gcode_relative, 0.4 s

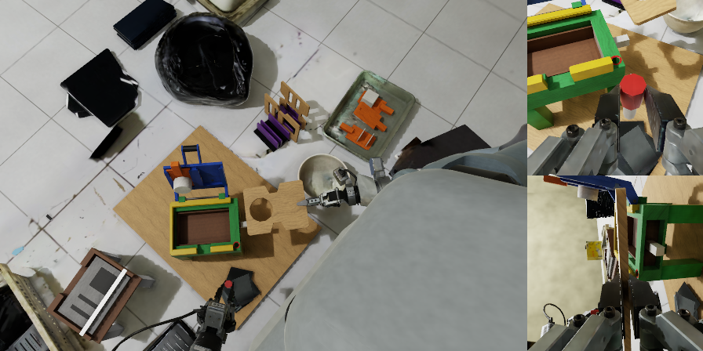R 203 -192 242, 64 74 -19, -8 -18 -98, 6. L 202 96 258, 38 -72 -58, -88 -47 0, 19. Camera 123 51 1200, 21 -23 -95, -75 -67 0

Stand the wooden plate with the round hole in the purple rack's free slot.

T1 G91 G1 X17.9 Y-16.0 Z53.0 A-9.6 B4.4 C3.4 S0.0
T2 G91 G1 X0.0 Y0.0 Z0.0 A0.0 B0.0 C0.0 S0.0
